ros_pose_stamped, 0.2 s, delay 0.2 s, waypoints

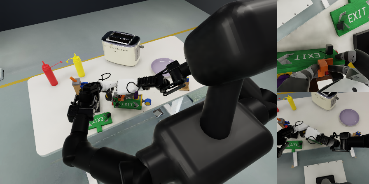R 442 77 96, 15 22 -96, 53 81 27, 14, tips -21 121 183, -23 160 202, -34 117 152, -55 123 145, -76 129 139. L 487 94 73, -31 -36 -88, 76 -66 0, 46, tips 20 124 171, 22 203 183, 30 145 130, 52 150 125, 74 154 119. Camera -105 274 811, 58 -31 -75, -47 -88 0
right_pose: {position: {x: 0.4419, y: 0.0774, z: 0.0964}, orientation: {x: 0.284, y: 0.949, z: 0.128, w: 0.043}}
right_gripper: {position: 0.0136}
right_thumb: {thumb_x: -0.0208, thumb_y: 0.1214, thumb_z: 0.1827}
right_index: {index_x: -0.0228, index_y: 0.1599, index_z: 0.2025}
right_middle: {middle_x: -0.0338, middle_y: 0.1174, middle_z: 0.1518}
right_ring: {ring_x: -0.0549, ring_y: 0.1232, ring_z: 0.1452}
right_little: {little_x: -0.0760, little_y: 0.1293, little_z: 0.1394}
left_pose: {position: {x: 0.4872, y: 0.0945, z: 0.0728}, orientation: {x: 0.882, y: 0.403, z: -0.221, w: 0.101}}
left_gripper: {position: 0.0459}
left_thumb: {thumb_x: 0.0198, thumb_y: 0.1238, thumb_z: 0.1712}
left_index: {index_x: 0.0218, index_y: 0.2033, index_z: 0.1830}
left_middle: {middle_x: 0.0303, middle_y: 0.1453, middle_z: 0.1304}
left_ring: {ring_x: 0.0522, ring_y: 0.1501, ring_z: 0.1248}
left_little: {little_x: 0.0735, little_y: 0.1540, little_z: 0.1190}

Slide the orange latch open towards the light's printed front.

right_pose: {position: {x: 0.4432, y: 0.0791, z: 0.0976}, orientation: {x: 0.279, y: 0.951, z: 0.124, w: 0.039}}
right_gripper: {position: 0.0334}
right_thumb: {thumb_x: -0.0209, thumb_y: 0.1177, thumb_z: 0.1843}
right_index: {index_x: -0.0222, index_y: 0.1647, index_z: 0.2030}
left_pose: {position: {x: 0.4877, y: 0.0948, z: 0.0723}, orientation: {x: 0.882, y: 0.404, z: -0.221, w: 0.101}}
left_gripper: {position: 0.0000}
left_index: {index_x: 0.0218, index_y: 0.2032, index_z: 0.1830}
